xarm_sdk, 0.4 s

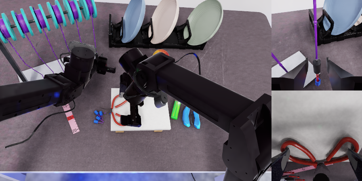R 306 -32 85, -1 35 -94, -100 -3 0, 91. L 496 57 107, 87 -22 -45, -25 -97 -1, 31. Camera 8 -19 712, 50 -8 -86, -3 -100 8
right.set_servo_cartesian([306.4, -31.8, 85.1, -179.9, 20.4, -88.4])
right.set_gripper_position(840)
left.set_servo_cartesian([495.8, 57.3, 107.3, -179.2, -63.6, -15.4])
left.set_gripper_position(285)

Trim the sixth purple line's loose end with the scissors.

right.set_servo_cartesian([306.6, -31.8, 85.2, -179.7, 20.4, -88.4])
right.set_gripper_position(849)
left.set_servo_cartesian([495.9, 56.8, 107.4, -179.2, -63.5, -15.9])
left.set_gripper_position(0)
